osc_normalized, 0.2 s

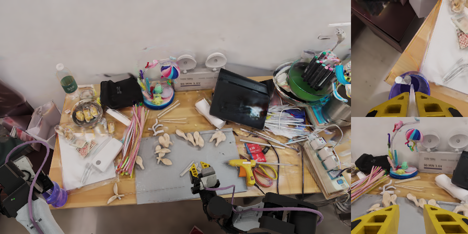R 259 -51 161, 97 22 -1, 22 -97 1, 24. L 221 499 201, 45 31 -84, 57 -82 0, 6. Camera -49 50 1061, 50 -3 -87, -6 -100 0

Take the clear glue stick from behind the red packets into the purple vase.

[0.000, 0.000, 0.000, 0.000, 0.000, 0.000, 0.49, 0.000, 0.000, 0.000, 0.000, 0.000, 0.000, 1.00]
